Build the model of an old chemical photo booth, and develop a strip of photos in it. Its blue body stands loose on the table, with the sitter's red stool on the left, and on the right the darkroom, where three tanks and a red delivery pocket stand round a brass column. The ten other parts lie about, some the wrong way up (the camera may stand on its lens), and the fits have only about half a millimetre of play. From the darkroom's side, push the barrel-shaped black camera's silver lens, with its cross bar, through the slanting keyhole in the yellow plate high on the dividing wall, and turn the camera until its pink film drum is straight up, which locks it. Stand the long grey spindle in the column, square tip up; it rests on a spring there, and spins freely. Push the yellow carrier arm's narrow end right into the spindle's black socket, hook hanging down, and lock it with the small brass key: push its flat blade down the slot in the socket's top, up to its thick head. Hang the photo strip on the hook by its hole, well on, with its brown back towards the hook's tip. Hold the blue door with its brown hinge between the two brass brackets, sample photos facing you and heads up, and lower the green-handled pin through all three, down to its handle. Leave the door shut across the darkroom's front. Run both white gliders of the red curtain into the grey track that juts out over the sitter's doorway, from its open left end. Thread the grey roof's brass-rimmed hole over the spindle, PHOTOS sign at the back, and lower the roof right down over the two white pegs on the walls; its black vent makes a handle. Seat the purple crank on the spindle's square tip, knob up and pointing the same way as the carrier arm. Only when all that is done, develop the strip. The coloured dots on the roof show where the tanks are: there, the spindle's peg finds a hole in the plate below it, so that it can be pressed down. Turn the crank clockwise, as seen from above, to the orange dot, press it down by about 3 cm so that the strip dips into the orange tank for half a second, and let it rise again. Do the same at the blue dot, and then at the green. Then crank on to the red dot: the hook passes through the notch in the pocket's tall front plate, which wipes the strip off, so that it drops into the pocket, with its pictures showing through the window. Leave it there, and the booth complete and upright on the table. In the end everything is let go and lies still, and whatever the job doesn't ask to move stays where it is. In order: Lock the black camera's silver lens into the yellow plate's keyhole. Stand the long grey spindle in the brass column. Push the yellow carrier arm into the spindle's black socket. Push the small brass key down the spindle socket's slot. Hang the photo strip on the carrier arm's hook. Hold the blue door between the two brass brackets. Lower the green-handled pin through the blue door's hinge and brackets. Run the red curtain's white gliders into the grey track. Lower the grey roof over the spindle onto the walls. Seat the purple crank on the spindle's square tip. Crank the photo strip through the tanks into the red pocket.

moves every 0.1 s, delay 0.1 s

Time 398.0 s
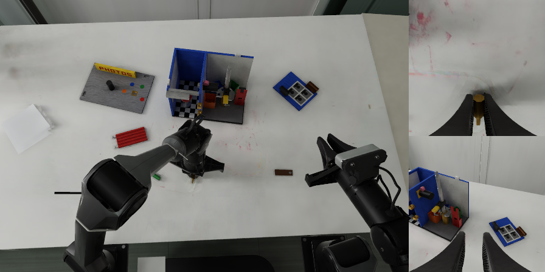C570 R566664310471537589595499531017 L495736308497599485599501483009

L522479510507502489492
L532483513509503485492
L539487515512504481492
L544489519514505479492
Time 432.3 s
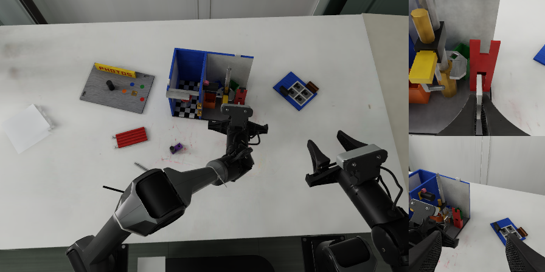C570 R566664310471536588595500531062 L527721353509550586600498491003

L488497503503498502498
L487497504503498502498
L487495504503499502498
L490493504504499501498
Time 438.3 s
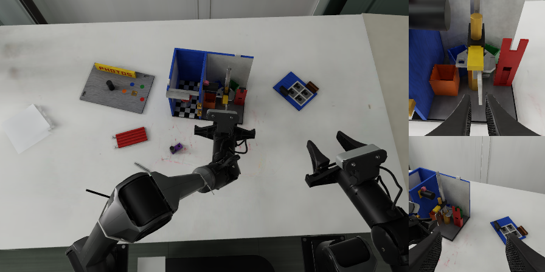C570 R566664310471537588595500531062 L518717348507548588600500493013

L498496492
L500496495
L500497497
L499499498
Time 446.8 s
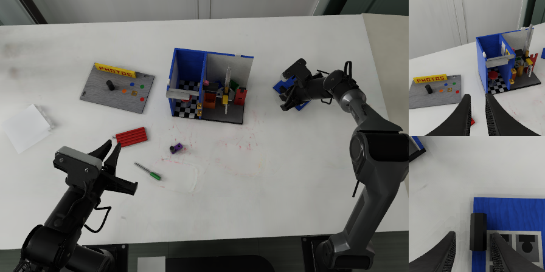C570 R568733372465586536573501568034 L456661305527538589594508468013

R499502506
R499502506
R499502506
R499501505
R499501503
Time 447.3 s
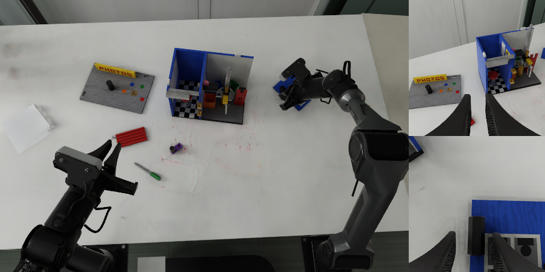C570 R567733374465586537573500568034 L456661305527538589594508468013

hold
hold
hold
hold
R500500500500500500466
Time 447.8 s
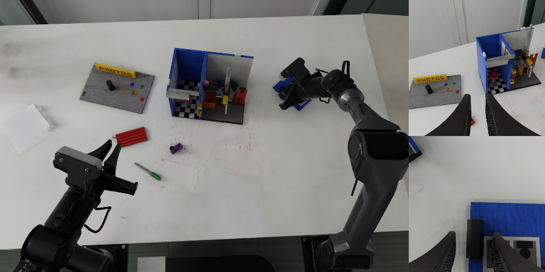C570 R567734374466586537573500568034 L456661305527538589594508468013

R500500500500500500466
R500500500500500500480
R500500499499500500485
R500500499499500500485
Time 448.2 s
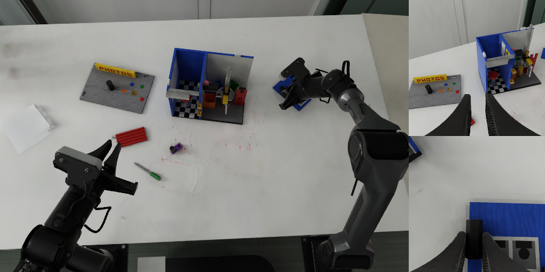C570 R567734374466586537573500568016 L456661305527538589594508468013

R500500499499500500485
R500494497
R500488496
R500482495499499499490
R499477495499498499490
R496477492499495496490
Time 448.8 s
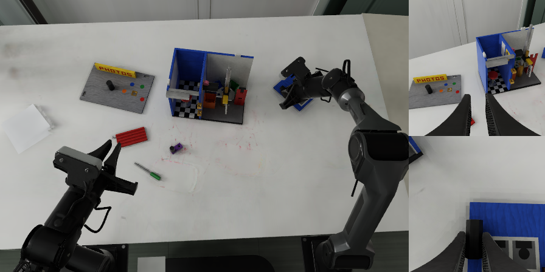C570 R567732374466587536573500568016 L456661305527538589594508468013

R493479489499492493490
R488486481498488489490
R484492474498485486490
R482495469497483485490
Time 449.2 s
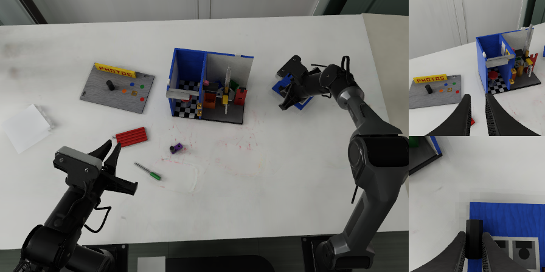C570 R564727370469590532567496575016 L456661305527538589594508468013

R483498466496482484490
R486498466497482484490
R489497466497483483490
R492496468498483483490
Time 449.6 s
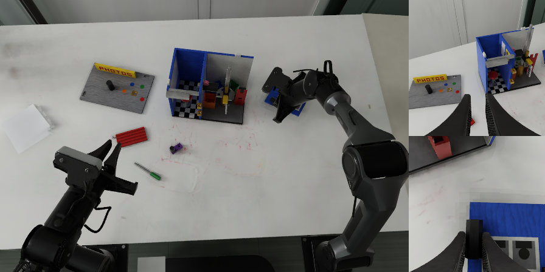C570 R558726360479595525548488587016 L456661305527538589594508468013

R494495469499483483490
R496493471500483482490
R498492473501483482490
R500491475502483482490
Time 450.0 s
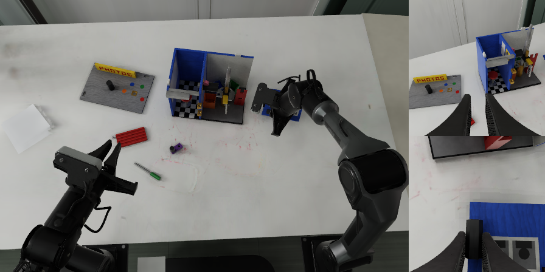C570 R555725351492597522527481594016 L456661305527538589594508468013

R501490476502484482490
R502489478503484482490
R503487480504484482490
R504486482505484482490
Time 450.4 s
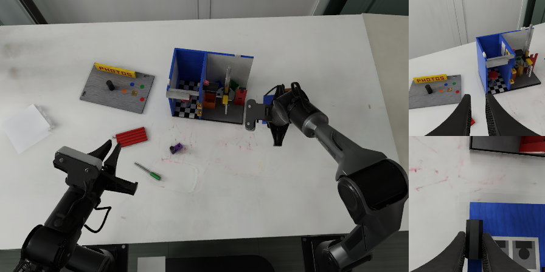C570 R554722344505597525504474597016 L456661305527538589594508468013

R504485484506484482490
R504483486507485483490
R504482487507485483490
R504480489508485483490
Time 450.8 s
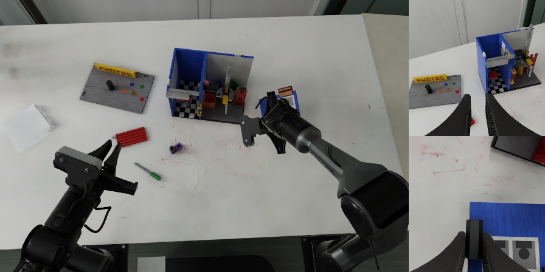C570 R553717340515592535480468593016 L456661305527538589594508468013

R504479490509485483490
R503478492510485484490
R502477493511485484490
R500476494512485485490
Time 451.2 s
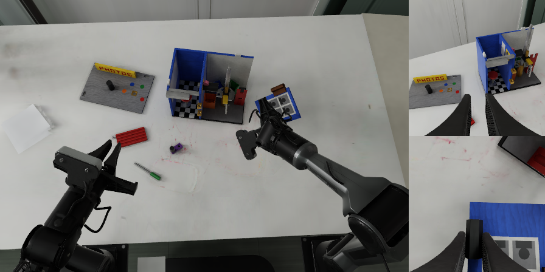C570 R552711337522585548458464583016 L456661305527538589594508468013

R499475495513485485490
R497476496513485486490
R495478497513485486490
R493493498509486484490
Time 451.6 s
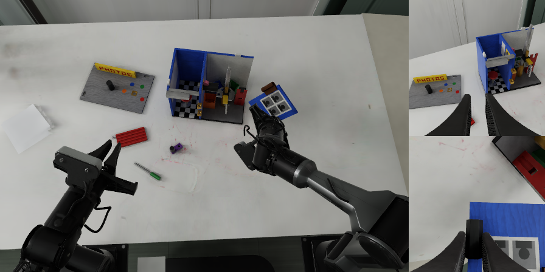C570 R549704336522575562438461568016 L456661305527538589594508468013

R491508499505487482490
R490519500503487480490
R490525500501487478490
R489526499502487478490
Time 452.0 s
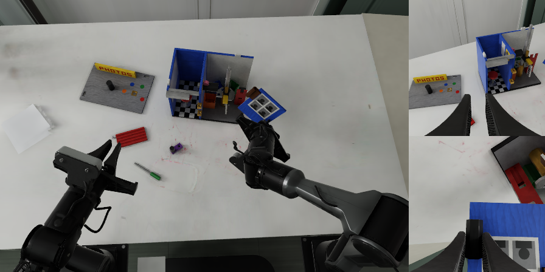C570 R543706335523567570422470554016 L456661305527538589594508468013

R489525499502487479490
R487524499503486480490
R485523499504485480490
R477517501505485484490
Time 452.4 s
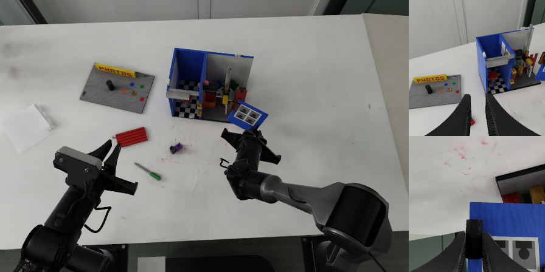C570 R537716334524562575409487540016 L456661305527538589594508468013

R471512503507485487490
R480504504506491493490
R479499506507492495490
R479497507507492496490
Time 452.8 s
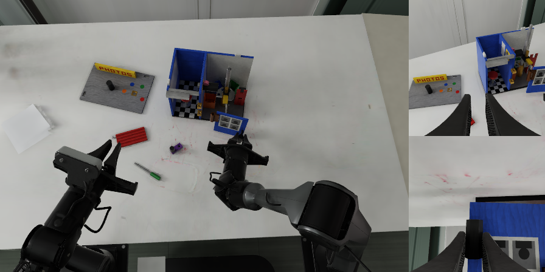C570 R528722333518557580403497524016 L456661305527538589594508468013

R482497507506493497490
R485500507505494497490
R489502508505496498490
R490504508504497498490
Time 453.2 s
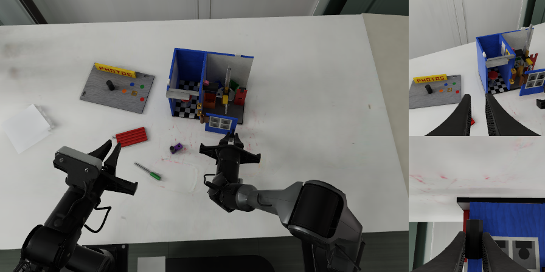C570 R522723334514553583401499517016 L456661305527538589594508468013

R492503508504497499490
R495500506503498499490
R499499507
R501500508
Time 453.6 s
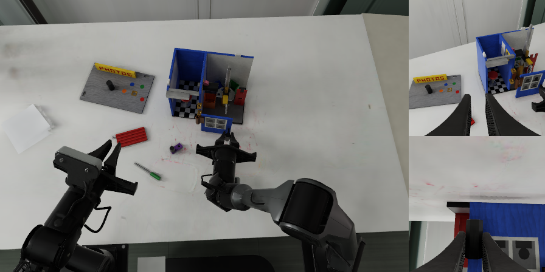C570 R520725336512552585401500514016 L456661305527538589594508468013

R503501508502501500490
R504502510
R505501509
R503499507
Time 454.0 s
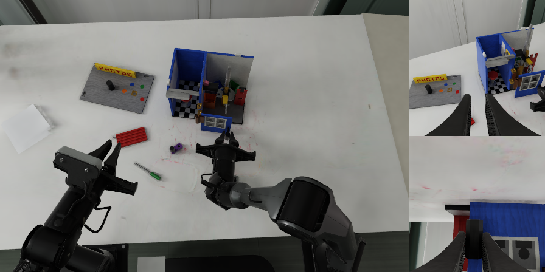C570 R520727337512552585401500514016 L456661305527538589594508468013

R502498505
R502497504
R502497504
R502497504
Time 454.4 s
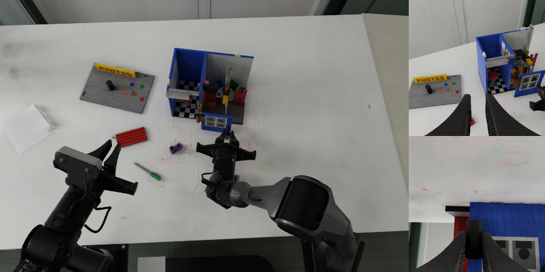C570 R520727338512552585401500514016 L456661305527538589594508468013

R502497503
R502498502
R502498501
R501498501
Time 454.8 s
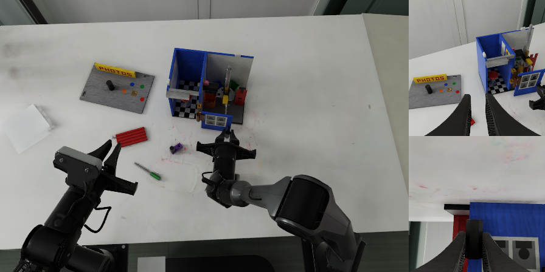C570 R520727338512551585401499514016 L456661305527538589594508468013

hold
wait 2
R501500502
R500500503
R501500505
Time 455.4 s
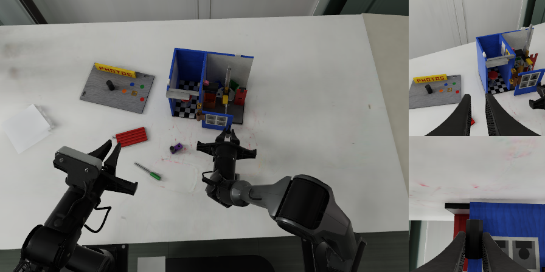C570 R521726339512551585401499515016 L456661305527538589594508468013

R500500506
R500500504
R499501502
R498501500
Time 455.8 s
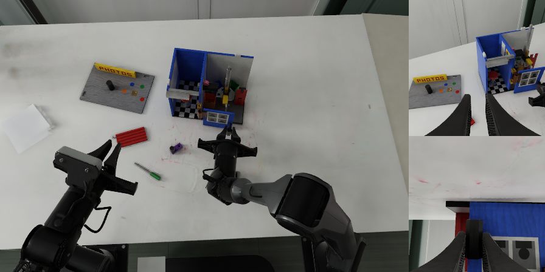C570 R521726340513550586401499516016 L456661305527538589594508468013

R498501500
R498502500
R498502500
R498501500
R498501500
R498501500
R498501499
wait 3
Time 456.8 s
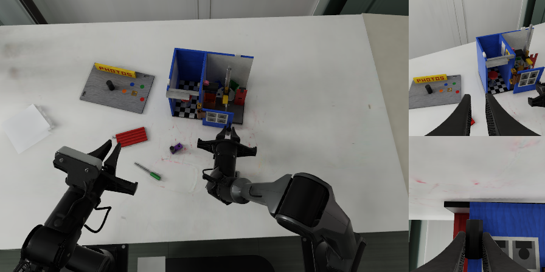C570 R521726340512550586401499515016 L456661305527538589594508468013

hold
R500501500
R499501499
R498500498
R498500498
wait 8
R502500501
R502500502
R503500502
R502500501
R502500502
R502500504
R502500505
R502500507
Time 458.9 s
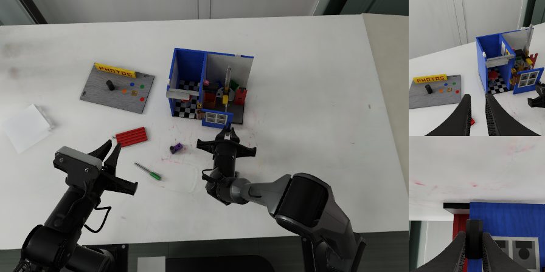C570 R521727340512551585401499515016 L456661305527538589594508468013

R501499506
R500499505
R500500503
R500500503
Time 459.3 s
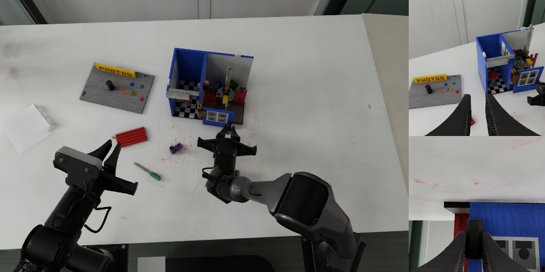C570 R521727341513550585401499516016 L456661305527538589594508468013

R500500503
R500500502
hold
hold
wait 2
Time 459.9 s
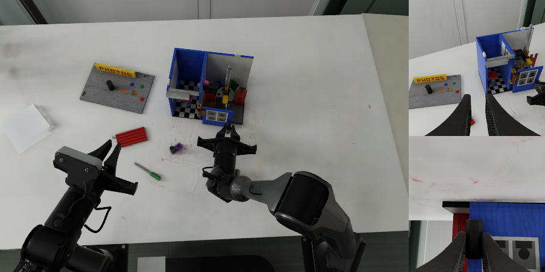C570 R521727342512550585401499515016 L456661305527538589594508468013

hold
R501500501
R501500502
R501500504
R500500504
R500500504
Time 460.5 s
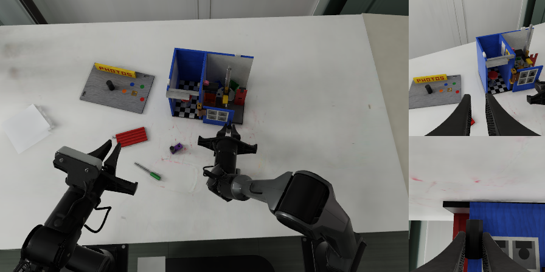C570 R522727343512551585401499515016 L456661305527538589594508468013

R499499505
R499499504
R499500502
R498500501
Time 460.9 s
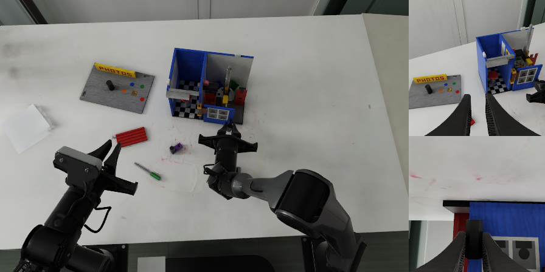C570 R522727344513551585401499515016 L456661305527538589594508468013

R498500501
hold
hold
hold
hold
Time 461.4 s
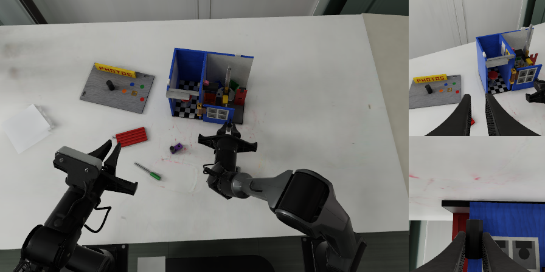C570 R521727344512551585401499515016 L456662305527538589594508468013

hold
L502506502498502505500
L504511503497505510500
L506519505494508516500
L508523506493510519500
L509525506492511519500
L510524505493512519500
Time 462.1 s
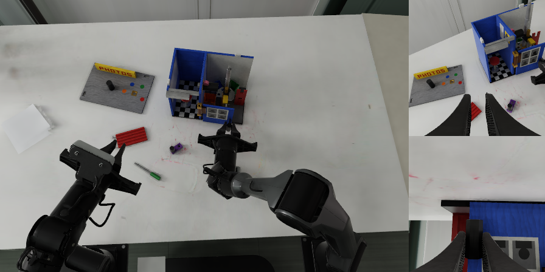C570 R521727344512551585401499515016 L457668307526548584589521460013

L510523504493513519506
L510523503493513519505
L509523503493513519505
L508524503493513519500
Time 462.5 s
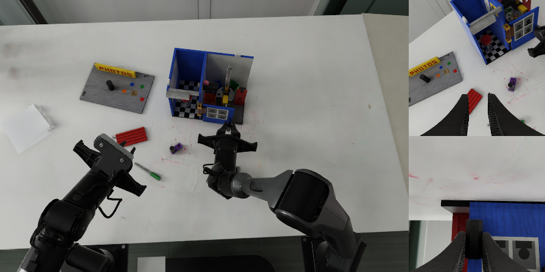C570 R521727344512551585401499515016 L460676308526561575578533446018

L507524502493514519500
L506524501493515519500
L506524500493516519500
L506524499493516519500
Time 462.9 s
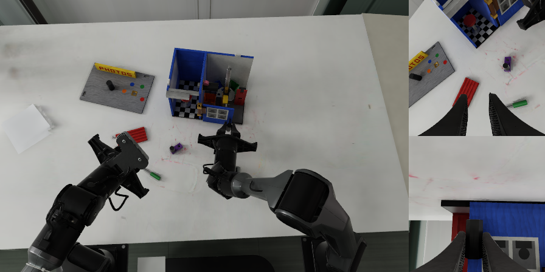C570 R521727344512551585401499515016 L463685309523573565562540432020

L505523498493516519505
L504523498493516518505
L504523498493516518500
L504523497493517518500
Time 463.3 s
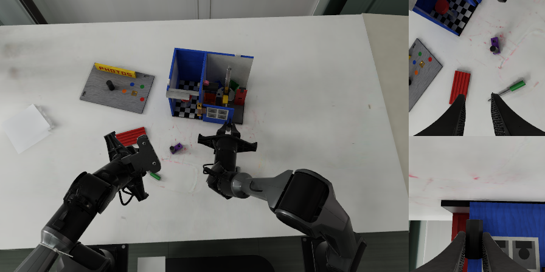C570 R521727344512551585401499515016 L464694308518583553541543419024

L503522496493517517500
L502521496493518517500
L501522495493518517505
L501522494492518517505
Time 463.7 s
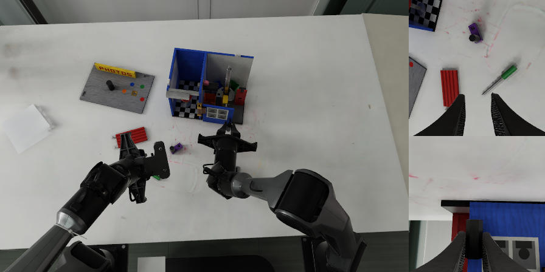C570 R521727344512551585401499515016 L465702307512590542518540410025

L500521494492518516500
L500520494492518516500
L500520494492519516500
L499520494492519516500
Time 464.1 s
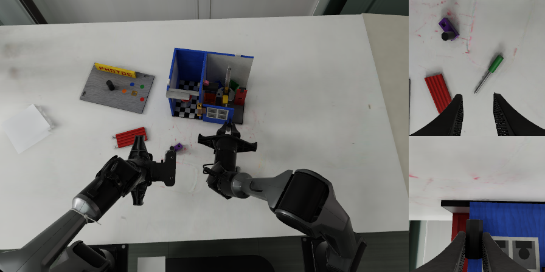C570 R521727344512551585401499515016 L466709305504595531494532405028

L499519494491519515500
L499519494491519515500
L500518496491519515500
L501518497491519515500
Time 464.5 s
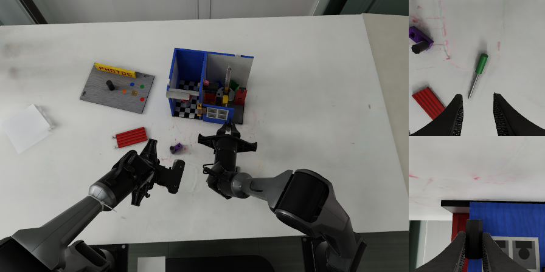C570 R521727344512551585401499515016 L466716303496598522472520406028

L498517494491519515500
L495516491491518514500
L494511492493513510500
L499506499496509507500
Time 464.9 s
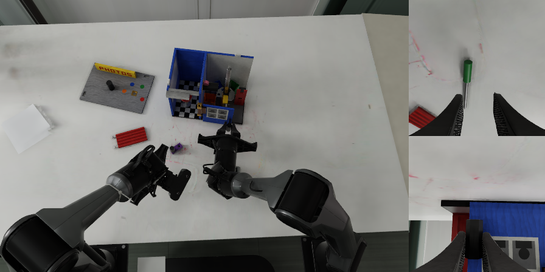C570 R521727344512551585401499515016 L466722301486598513454505412028

L503502504498505504500
L505501506499504503500
L505501506499503503500
L505501505499503503500
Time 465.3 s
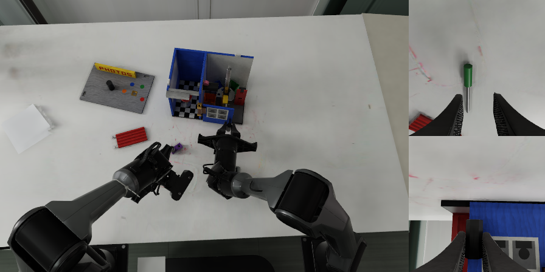C570 R521727344512551585401499515016 L468723303484598512449502414028

L504501505499503503500
L504501505499504503500
L502501503499503503500
L500500501500503503500
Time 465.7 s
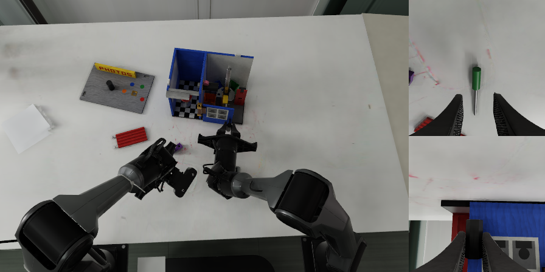C570 R521727344512551585401499515016 L470724305484598511448502414028

L499499500500502503500
L498499500500502502500
hold
hold
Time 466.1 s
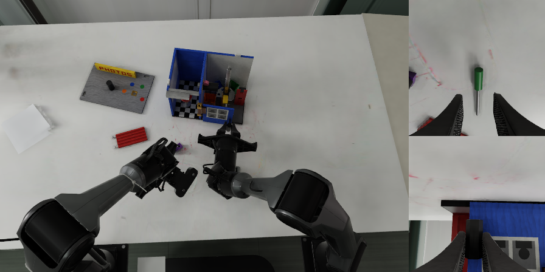C570 R521727344512551585401499515016 L470724305484598512447502415028

hold
hold
hold
hold
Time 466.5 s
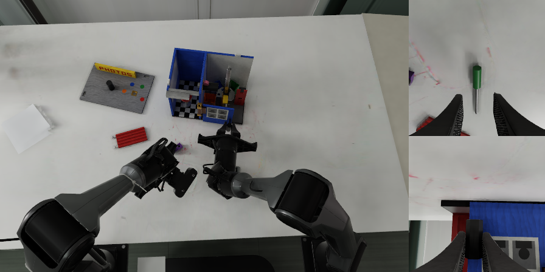C570 R521727344512551585401499515016 L469724305483598512447501415028

hold
L500507502
L500514503501500499500
L499519504
L498521503
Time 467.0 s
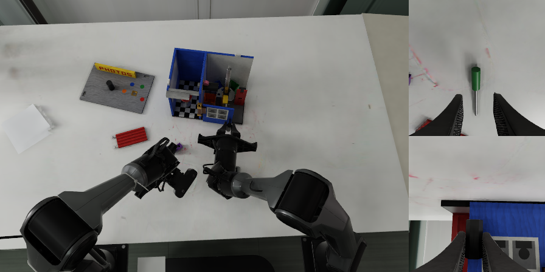C570 R521727344512551585401499515016 L469726305482598511446499416028

L497518502500499499500
L497515502
L497512502
L497511501
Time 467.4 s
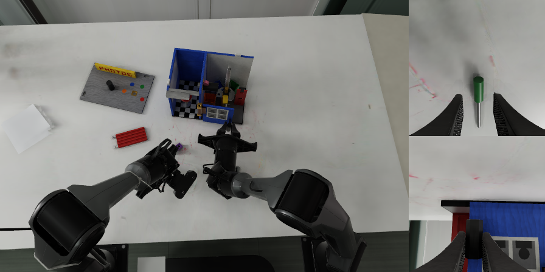C570 R521727344512551585401499515016 L469731306482598511444499417028

L497511501
L496511501
L496511501
L496511501
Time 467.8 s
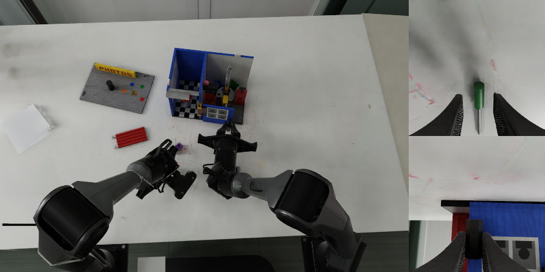C570 R521727344512551585401499515016 L469734306482598511444499417028

L496511501
L496511501
L496508500
L497505500
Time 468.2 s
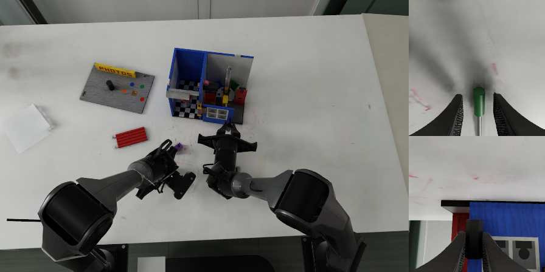C570 R521727344512551585401499515016 L468736306482598511444499417028

L498503499
L498503500
L498503499
L498503499
L498502500
